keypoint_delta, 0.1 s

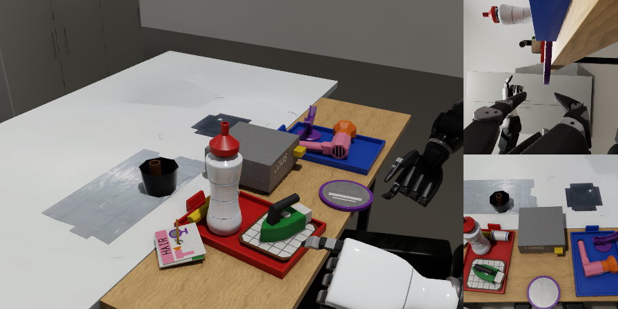R 328 568 901, -77 -3 -64, -4 100 1, 31, tips 21 66 204, 17 119 202, 3 68 134, -20 76 137, -43 84 138. L 132 447 542, -43 34 84, -81 -55 -19, 59, tips 4 75 186, 9 154 181, 20 97 133, 42 104 129, 65 111 125. Camera 578, 0 48 88, 100 -1 0

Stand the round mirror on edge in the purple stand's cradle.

R490501494500508500502499500t500500500i500500500m500500500 L500500500496498499504503501t500501500i500499500l500500500
